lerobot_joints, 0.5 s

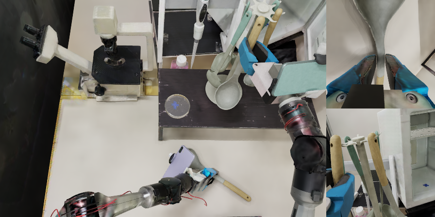R joints -10 66 -90 33 36 117, 428 -251 514, 99 14 -10, 13 -98 -14, 20. L joints -69 111 -69 37 18 -17, 193 -229 26, 31 -54 -78, 66 -46 59, 16. Camera -2 3 1046, 43 -5 -90, -4 -100 3
{"right_j1.pos": -9.9, "right_j2.pos": 66.4, "right_j3.pos": -89.6, "right_j4.pos": 32.9, "right_j5.pos": 36.4, "right_j6.pos": 116.9, "right_grip.pos": 14, "left_j1.pos": -69.5, "left_j2.pos": 111.1, "left_j3.pos": -69.4, "left_j4.pos": 36.9, "left_j5.pos": 17.7, "left_j6.pos": -17.1, "left_grip.pos": 12}

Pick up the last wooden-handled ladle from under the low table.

{"right_j1.pos": -15.7, "right_j2.pos": 67.0, "right_j3.pos": -82.8, "right_j4.pos": 55.2, "right_j5.pos": 33.9, "right_j6.pos": 93.7, "right_grip.pos": 0, "left_j1.pos": -69.1, "left_j2.pos": 108.1, "left_j3.pos": -72.8, "left_j4.pos": 26.7, "left_j5.pos": 23.2, "left_j6.pos": -6.4, "left_grip.pos": 0}
